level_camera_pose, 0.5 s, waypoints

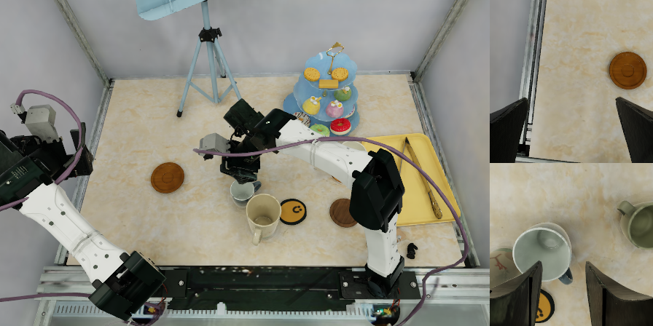R -44 818 430, -51 86 -2, -1 1 100, 42. L -430 659 393, -7 59 81, 100 -1 9, 89. Camera 950, -3 87 49, 100 4 0
R489705357449586498499501600042 L392665348493559581600499509089

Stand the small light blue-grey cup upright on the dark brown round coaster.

R488716358448586499500501600043 L392665348493559581600499509090
